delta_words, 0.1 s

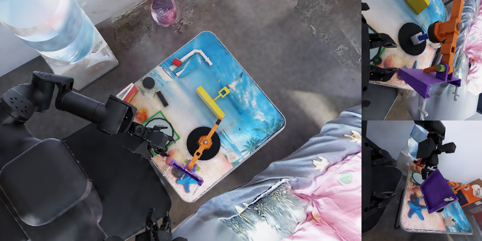R -87 1348 -189, -6 49 87, 72 62 -31, 59. L -48 1403 58, 64 70 -32, -43 -2 -90, 49. Camera 1497, 0 99 12, 100 0 0

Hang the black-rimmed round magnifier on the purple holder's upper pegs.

R right 0 tipaway 0 open 1 L right 5 down 9 away 8 tipaway 1 ccw 1 tipleft 2 open 1
